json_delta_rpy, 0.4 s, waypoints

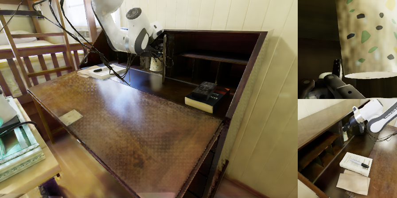R 790 -76 114, 76 25 -60, -31 95 0, 65. Camera 65 -675 283, 65 60 -47, 67 -74 -1

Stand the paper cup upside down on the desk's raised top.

{"arm": {"position": {"x": -71.5, "y": -12.7, "z": 37.6}, "rotation": {"roll": -0.1, "pitch": 0.2, "yaw": -9.5}}}
